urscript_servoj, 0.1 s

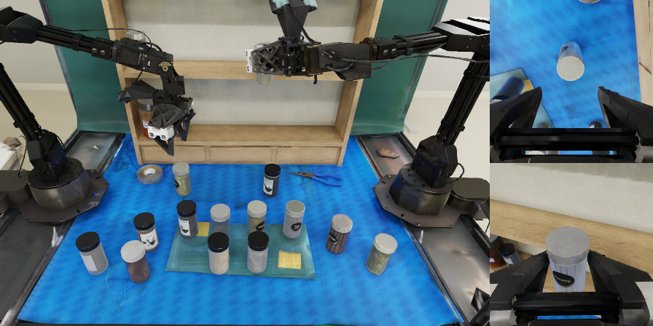R joints 11 -1 9 -75 78 92, 123 -50 367, 90 35 -26, 36 -93 2, 41. L joints 10 -9 26 0 73 -153, 54 168 164, 1 0 -100, 95 -30 1, 61. Camera -621 5 603, 81 -1 -59, 0 -100 2
servoj([0.1854, -0.0259, 0.1492, -1.3170, 1.3593, 1.6139]) # right
rq_move(89) # right
servoj([0.1727, -0.1582, 0.4546, 0.0069, 1.2709, -2.6698]) # left
rq_move(5) # left

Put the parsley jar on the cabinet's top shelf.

servoj([0.0786, -0.0074, 0.0891, -1.3303, 1.2702, 1.5685]) # right
rq_move(131) # right
rq_move(0) # left
